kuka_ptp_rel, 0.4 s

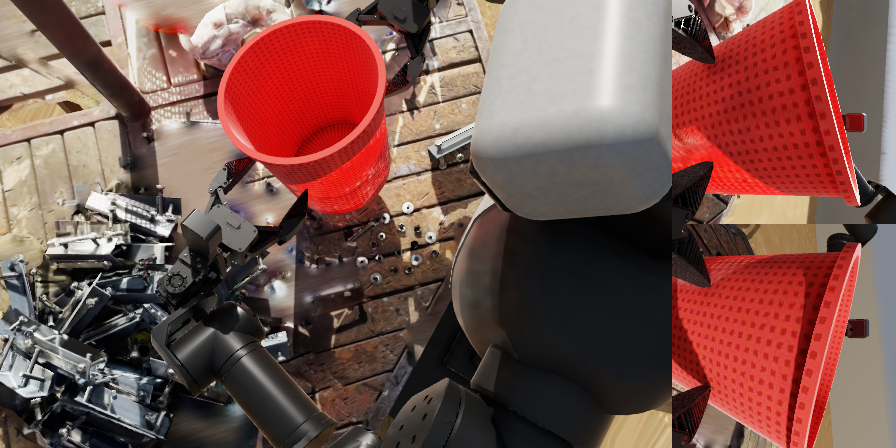R joints -8 -47 37 -71 -38 -29 66, 343 -163 193, 13 96 -23, 99 -15 -7, 92. L joints -11 23 -22 -76 10 -8 -77, 364 16 199, -8 -97 -24, -100 6 7, 92. Camera 160 203 1162, 9 -16 -98, -86 -51 0

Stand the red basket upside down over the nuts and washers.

R: PTP_REL {A1 1.07, A2 -0.33, A3 1.08, A4 -4.71, A5 -11.72, A6 12.48, A7 3.36}
R: GRIP(91.9)
L: PTP_REL {A1 3.98, A2 1.87, A3 3.67, A4 -4.72, A5 10.54, A6 14.83, A7 -3.10}
